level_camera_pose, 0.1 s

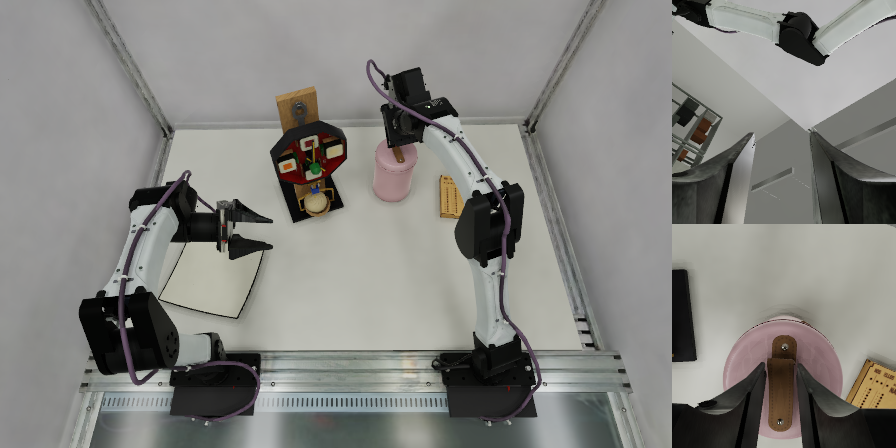R 125 783 685, -19 76 63, 96 1 28, 22. L -154 663 357, 98 17 7, 7 -68 73, 44. Camera 970, -3 87 49, 100 3 0
R531696421481576563596501528022 L461666339598517507507432573044

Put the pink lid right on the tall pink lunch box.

R532698421483578561596500528038
